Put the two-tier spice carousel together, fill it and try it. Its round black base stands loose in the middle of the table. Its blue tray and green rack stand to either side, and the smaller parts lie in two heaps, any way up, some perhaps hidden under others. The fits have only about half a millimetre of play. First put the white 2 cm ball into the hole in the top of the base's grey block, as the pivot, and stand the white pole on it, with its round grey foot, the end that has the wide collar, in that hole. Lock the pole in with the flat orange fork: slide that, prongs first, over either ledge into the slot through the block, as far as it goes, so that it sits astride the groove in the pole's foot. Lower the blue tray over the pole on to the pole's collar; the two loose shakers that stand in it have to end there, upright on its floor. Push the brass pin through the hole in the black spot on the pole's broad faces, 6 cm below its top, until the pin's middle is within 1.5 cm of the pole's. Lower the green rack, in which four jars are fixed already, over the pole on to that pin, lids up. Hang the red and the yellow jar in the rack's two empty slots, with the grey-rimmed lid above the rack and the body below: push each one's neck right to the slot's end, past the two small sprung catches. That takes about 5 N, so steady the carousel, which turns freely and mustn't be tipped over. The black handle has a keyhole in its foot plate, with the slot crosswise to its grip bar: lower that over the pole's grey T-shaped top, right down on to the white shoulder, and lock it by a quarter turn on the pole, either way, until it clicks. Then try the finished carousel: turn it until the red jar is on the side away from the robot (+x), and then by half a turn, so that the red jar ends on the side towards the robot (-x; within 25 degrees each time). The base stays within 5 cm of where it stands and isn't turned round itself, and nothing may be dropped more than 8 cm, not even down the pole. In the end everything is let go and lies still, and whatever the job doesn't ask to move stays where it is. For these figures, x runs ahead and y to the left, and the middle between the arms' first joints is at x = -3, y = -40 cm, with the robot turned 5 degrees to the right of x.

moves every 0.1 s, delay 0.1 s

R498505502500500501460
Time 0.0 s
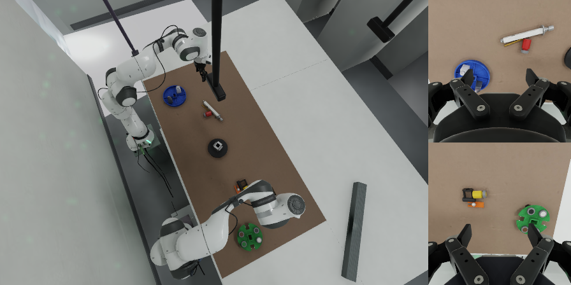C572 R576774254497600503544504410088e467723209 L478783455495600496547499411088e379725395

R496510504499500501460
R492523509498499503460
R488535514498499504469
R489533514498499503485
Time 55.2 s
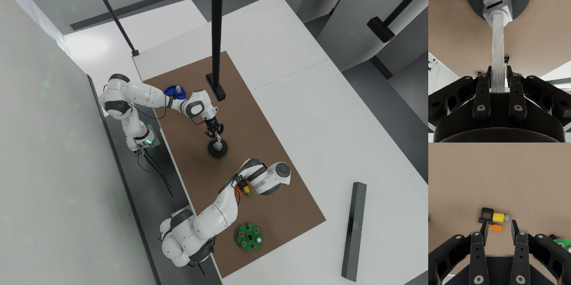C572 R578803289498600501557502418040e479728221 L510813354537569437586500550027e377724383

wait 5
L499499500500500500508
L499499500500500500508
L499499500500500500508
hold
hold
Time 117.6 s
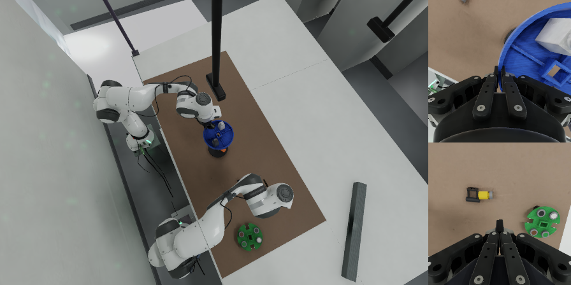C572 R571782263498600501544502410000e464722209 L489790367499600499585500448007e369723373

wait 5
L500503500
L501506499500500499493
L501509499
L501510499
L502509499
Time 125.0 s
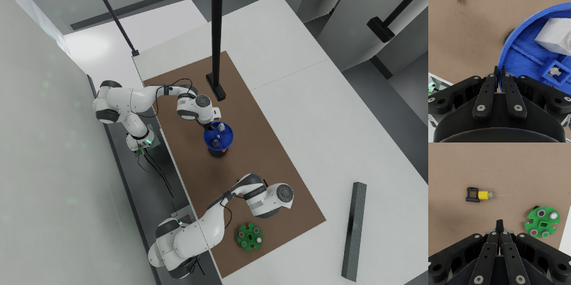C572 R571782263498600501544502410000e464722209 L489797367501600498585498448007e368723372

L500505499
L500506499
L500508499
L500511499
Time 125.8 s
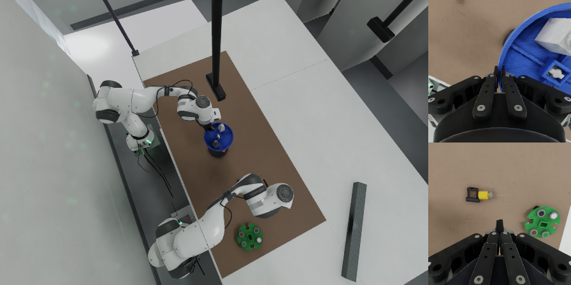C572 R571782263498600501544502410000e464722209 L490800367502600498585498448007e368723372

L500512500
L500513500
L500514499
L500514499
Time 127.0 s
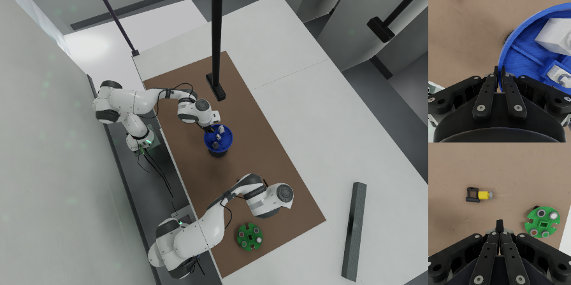C572 R571782263498600501544502410000e464722209 L489808367502600498585497448007e368723372

L501516499
L501517499
L501514499
L502514499
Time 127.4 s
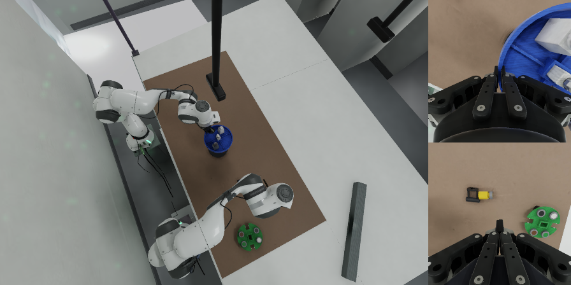C572 R571782263498600501544502410000e464722209 L489811367502600498585497448007e368723373

L502514498
L502515498
L502516499
L501517499
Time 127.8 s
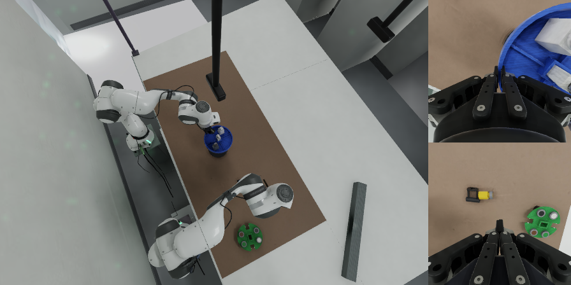C572 R571782263498600501544502410000e464722209 L490813367503600497585496448007e369723373

L501517499
L501517499
L501517499
L501514499
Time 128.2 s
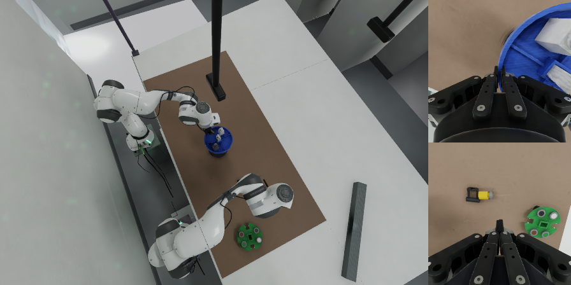C572 R571782263498600501544502410000e464722209 L490816367503600497585496448007e370723373

L501514499
L501514499
L501516499
L501517499
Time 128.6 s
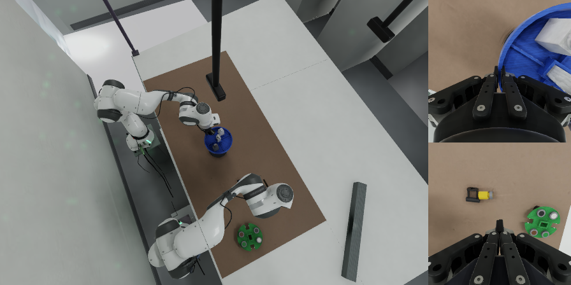C572 R571782263498600501544502410000e464722209 L490818367503600497585496448007e370723374

L501517500
L501517500
L501517500
L501518500
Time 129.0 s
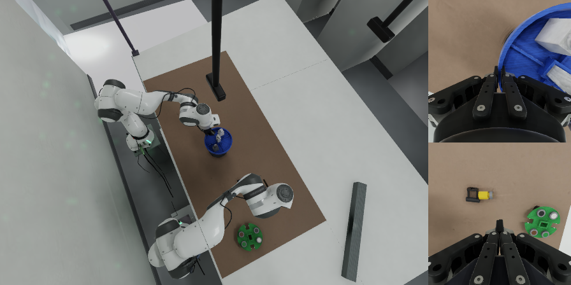C572 R571782263498600501544502410000e464722209 L490821367503600496585496448007e371723374

L501515500502500502493
L501515500503500502493
L501515500503500502493
L501516500503500502493
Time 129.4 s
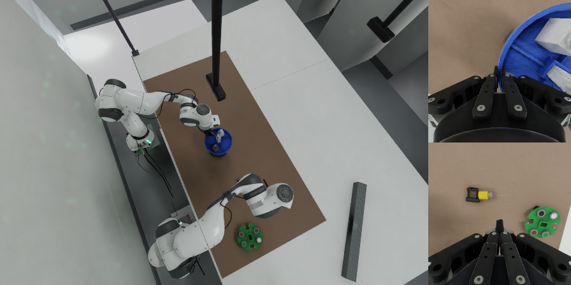C572 R571782263498600501544502410000e464722209 L490823367503600496585495448007e372723375

L501517500503500502493
L501518500503500502493
L501518500503500503493
L501518500503500503493
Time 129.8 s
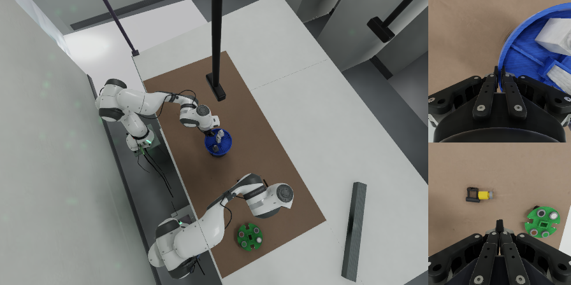C572 R571782263498600501544502410000e464722209 L490826367503600495585495447007e373723375

L501518500503500503493
L501516499503499502493
L501516499503499502493
L501516499503499502493
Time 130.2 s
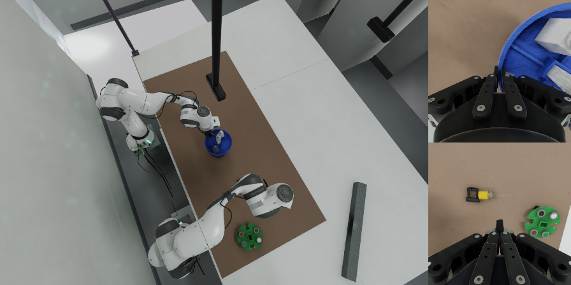C572 R571782263498600501544502410000e464722209 L490829367503600495585495447007e374724376

L501516499503500502493
L501517499503500502493
L501517499503500502493
L501518499503499502493
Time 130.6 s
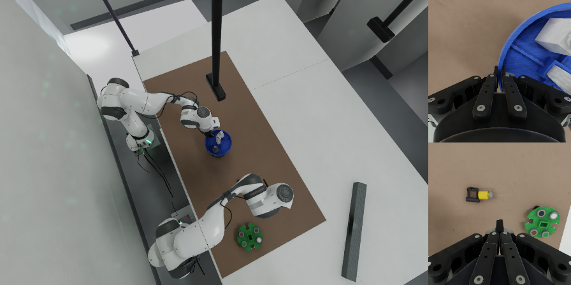C572 R571782263498600501544502410000e464722209 L490831367503600496585495447007e375724377

L501518499503499502493
L501518499503499502493
L501515499503499502493
L501515499503500503493
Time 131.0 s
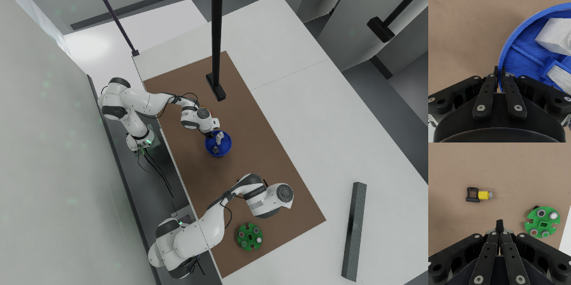C572 R571782263498600501544502410000e464722209 L490834367503600496585495447007e376724378

L501515499503500502493
L501513499502499502493
L501513499502499502493
L501512499502499502493
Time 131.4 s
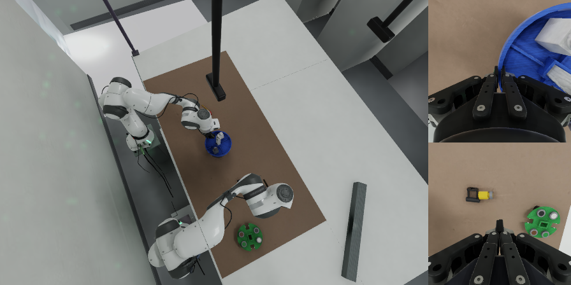C572 R571782263498600501544502410000e464722209 L490836367503600496585495447007e377724379

L501512499503499502493
L501512499503500502493
L501511499503500502493
L501510499503499502493
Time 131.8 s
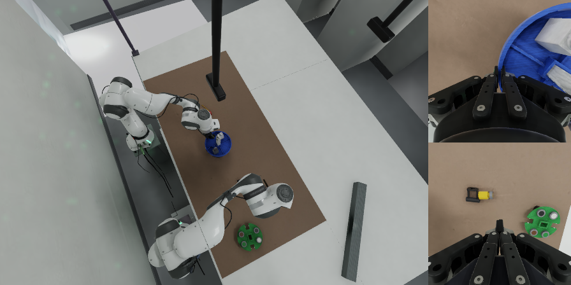C572 R571782263498600501544502410000e464722209 L490837367503600496585495447007e378724379

L501509499502499502493
L501509499502499502493
L501507499
L502505499
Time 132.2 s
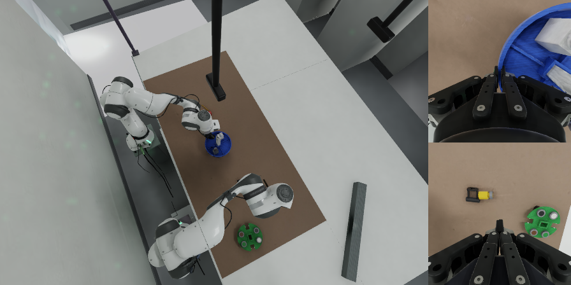C572 R571782263498600501544502410000e464722209 L490839367502600497585497448007e379724380

L502502499
hold
L501499499
L501499499
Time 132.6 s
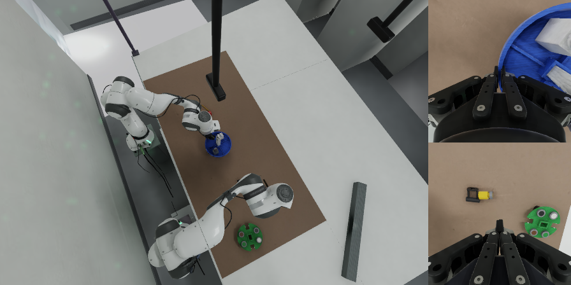C572 R571782263498600501544502410000e464722209 L490840367501600498585498448007e380724380

L501499499
L502499499
hold
hold
hold
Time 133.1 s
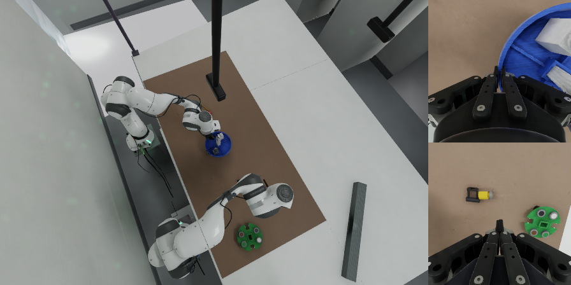C572 R571782263498600501544502410000e464722209 L490840367501600498585498448007e380725381

hold
hold
hold
L501500499500500499518
L501500499500501499518
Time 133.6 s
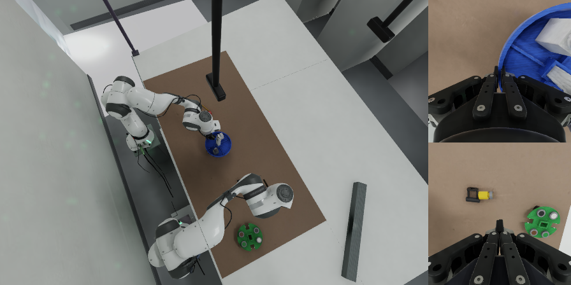C572 R571782263498600501544502410000e464722209 L490840367500600498585498448007e380725381

L501500499500501499518
L500500500500500500507
L499499502
L499499502
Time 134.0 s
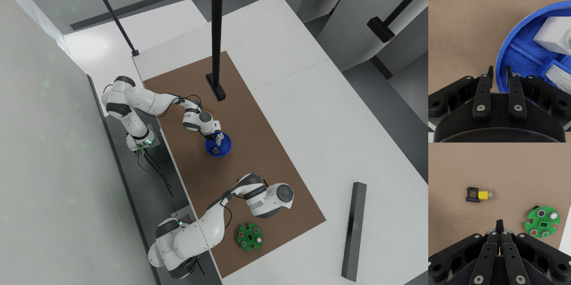C572 R571782263498600501544502410000e464722209 L490840366501600497585498448025e381725381

L499499502
L498499501
L498499501
L498499501
L498499501
R497501504500500500540 L498495501
R494501508501500499540 L498491501
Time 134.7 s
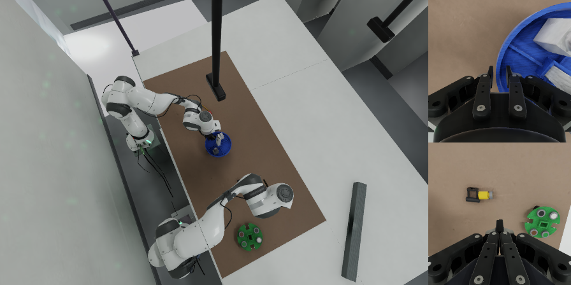C572 R571782263498600501544502410001e463722209 L490840366501600497585498448025e381725381

R485503520502500496540 L498481501
R477504530503500494540 L497471501
R475503528502501495536 L496472502
R471503531503503494524 L495467502
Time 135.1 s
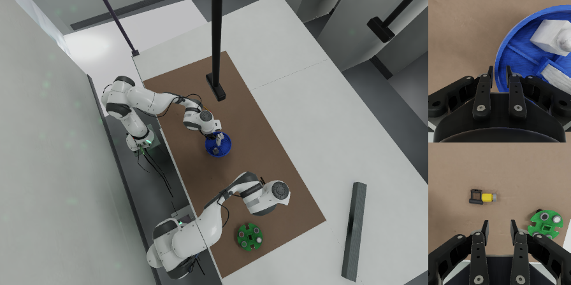C572 R568782268501600503547502412044e461722208 L491837366500600498585498448025e380725381

R470503532503503494511 L494465501
R469505535504503493500 L493462500
R475504526503503495500 L493470500
R475504527503504494500 L493472501
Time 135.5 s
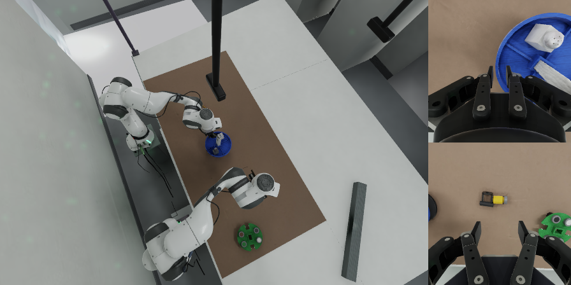C572 R560783278507600506548502412061e455721206 L491828367500600500586500448025e377724378

R475504529503504494500 L492473502497499500500
R472504534504504493500 L492472503497499500500
R477504527503503494500 L493476502497499500500
R476503527503503494500 L492482506497496499500
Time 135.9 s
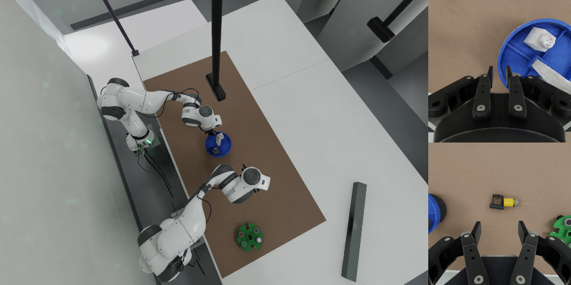C572 R552785288514599510548502412061e449721205 L491821369500600500587500450025e374724377

R476503528503504493500 L491488511496494499500
R474503532503504492500 L489492516495491499500
R479502525502504494500 L489494514496492499500
R477502526502503494500 L487501518496489499500
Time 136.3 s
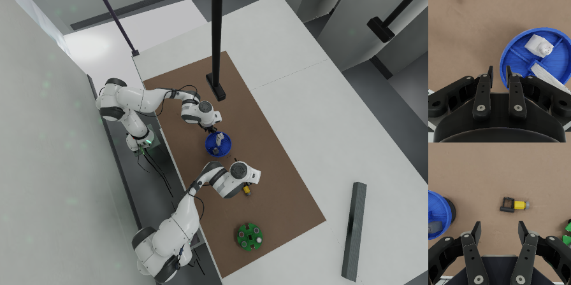C572 R545786296519597513548502412061e445721204 L491818373501600499589499455025e373723376

R478501528503503493500 L485506522496486499500
R475502533504503492500 L484510527496483499500
R480502525503503494500 L487508521497486498500
R478502526503503494500 L488509522497486498500
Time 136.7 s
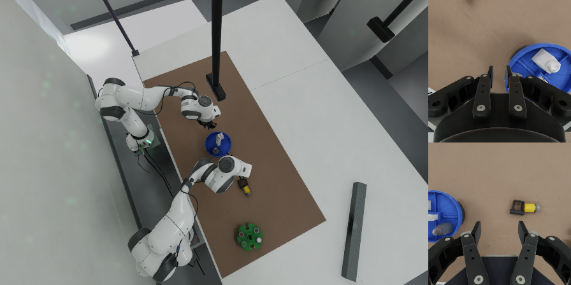C572 R537788306526595516549502413061e442721204 L489821381500600497594499467025e372723376

R478501528503504493500 L488509522496484497500
R475501533504504492500 L488510526496482497500
R479500526503504494500 L489507521497486497500
R478501527504503494500 L489508522497485497500
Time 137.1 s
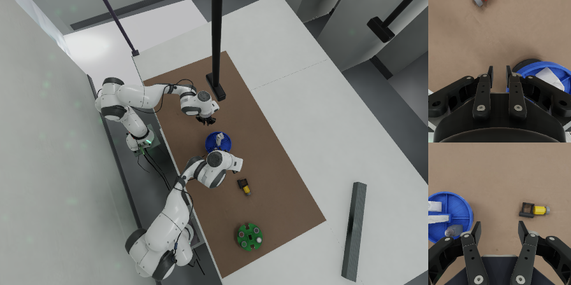C572 R531789313531593518549501413061e441722204 L487824388500600495598498479025e372723377

R479500529504503493500 L489508522497484497500
R476500534505504492500 L488510526496482497500
R480500527504504494500 L489508520497486497500
R479501529504503495500 L489508522497485497500
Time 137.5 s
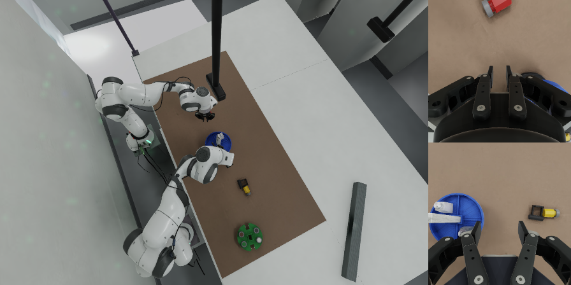C572 R523790322537590521549500413061e439722205 L486827396501600494600498493025e372723378

R480501532504503494500 L490509522497484496500
R478502538505503493500 L490510526496482496500
R483503532504503495500 L491508520497485497500
R483505535505503496500 L491509521497485497500
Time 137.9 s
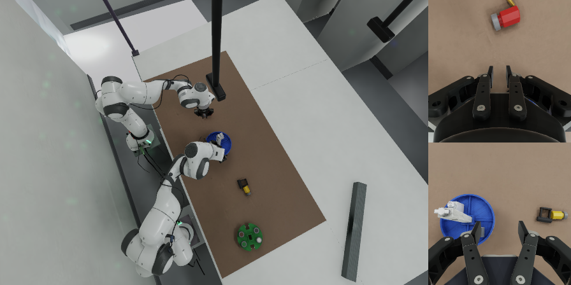C572 R514790330545586524549499413061e437722206 L483831406503600493600497508025e372723379

R484505538505503496500 L492510522496483497500
R482505544506503495500 L492512525496482497500
R487504538505503497500 L493510519496485497500
R486502541505503498500 L494513523495484497500
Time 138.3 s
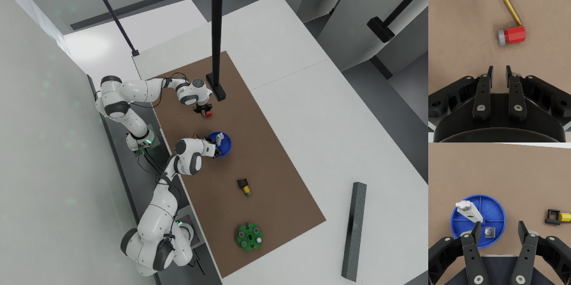C572 R508792337550582526549498413061e437722208 L481833413505600493598497521025e373723380

R487499543506503497500 L494516527495481497500
R489498541506503498500 L495516526495482497500
R491499537505503499500 L495519530494480497500
R495498531505503501500 L495520533494478497500
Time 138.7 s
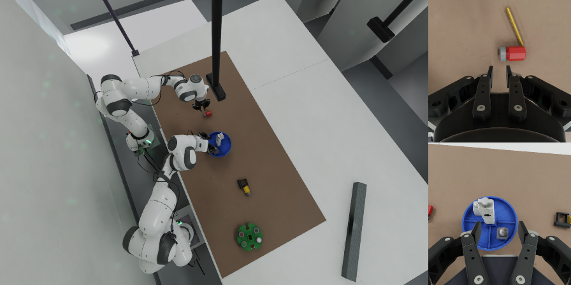C572 R501793346555578530550497414061e440722212 L478837424507599492592496538025e374723383

R500497525504503501500 L496518528494480497500
R503496519503504502500 L496518530494480497500
R505496515503504502500 L497517529495481497500
R505495513503504503500 L497516527495481497500
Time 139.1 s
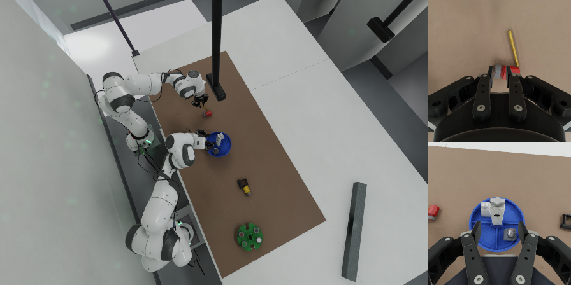C572 R499794349556577531551498414061e442722214 L476841433509599491585497553025e376723387

R505495512503504503500 L499512518496486497500
R505495512503504503500 L499511515496488497500
R505495512502504503500 L500509512497489497500
R505496511502504502500 L500508512497489497500
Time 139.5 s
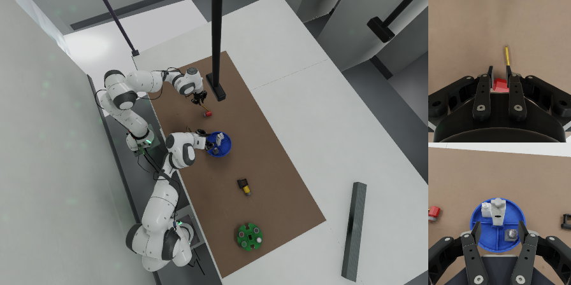C572 R500793349556577531550499413061e442722215 L475845440511599490577498564025e377724391

R503498509501502502500 L500507511497490497500
R502499506 L501507509497491497500
L501506508497492497500
L501506507497492498500
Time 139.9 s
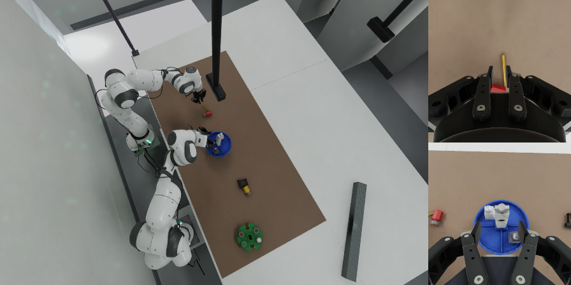C572 R501793352554578531548502412061e446722217 L474846445513599491572498570025e378724393

R498499497 L501506507497493498500
R498499497 L502505507497493497500
R499499496 L503504505497494497500
R500499496 L504503503497495497500
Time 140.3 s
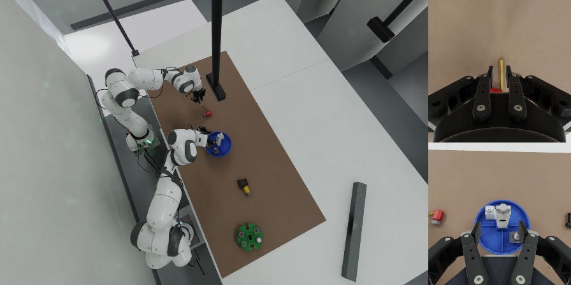C572 R500793353554578531548501412061e446723218 L473848447513599490568498573025e379725394

R500499496 L504502501497496497500
R500499496 L505501500498497497500
R500499496 L505501499498497498500
R500499496 L504501499498497498500
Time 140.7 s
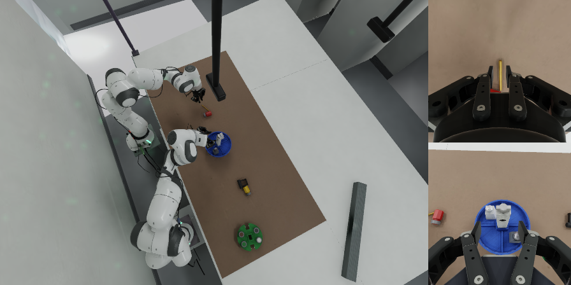C572 R500793353554578531548501412061e446723217 L473848447514599490567498574025e379725395

R500499496 L504501499498498498500
R500499496 L503501499
R500499497 L502501499
R500499497 L501500499
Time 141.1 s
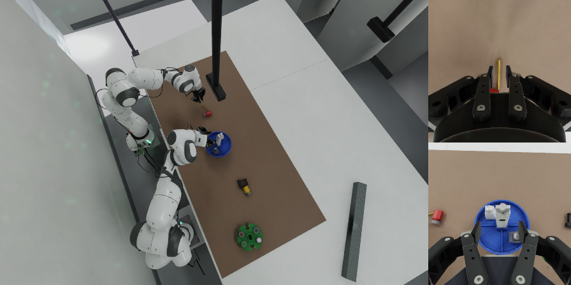C572 R500793352555578531548501412061e446723217 L474848447515598489565498576025e379725395

hold
hold
hold
hold
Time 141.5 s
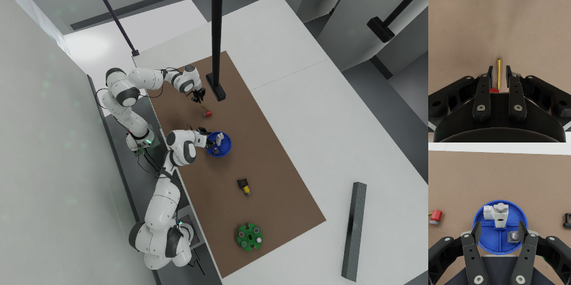C572 R501792351555578530548500412061e445722217 L474848447516598489565498576025e379725395

hold
R499501502
R499501502
R499501502
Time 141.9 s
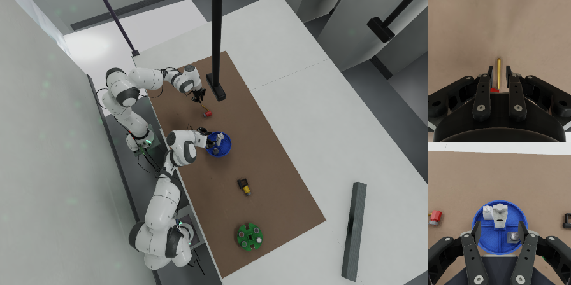C572 R501792351555578530547500412061e445722217 L474848447516598489566498575025e379725396

R499501502
R499501502
R499501502
R499501502
R499501502
R499501502
R499501501
R499502501 L501503499
L502505499
L505514497500501501500
L508522496
R503504502 L510531496500501502500
R506507504 L510536496
R512514507500501501500 L507533498
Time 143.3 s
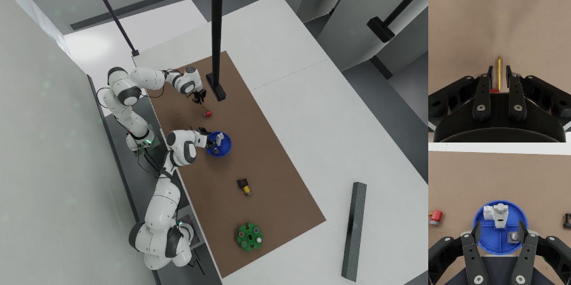C572 R501793351555578531548501412061e446722217 L476854445516598487567499574025e381726398

R516518509 L506527500
R519519511500501501500 L504519501
R517514511 L503512502502499502500
R516511511 L503507502502499502500
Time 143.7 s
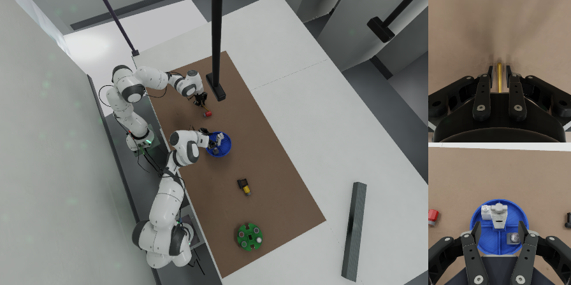C572 R503798352554579529547500412061e448723219 L477860445515598486567500574025e384728402

R514506511 L503505503502499502500
R513504511 L502505503503499502500
R513503511 L502505502503499502500
R513503511 L502506502502499502500
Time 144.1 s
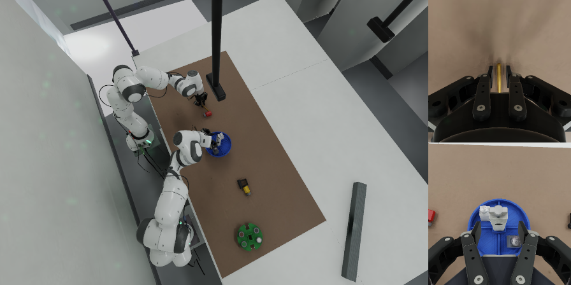C572 R506802353553580529547500412061e452723221 L477860445515598486567500574025e385728403

R512501510 L502506502502499502500
R512501510 L501506502502499502500
R512501510 L502505502502499502500
R510499510 L502505503502499502500
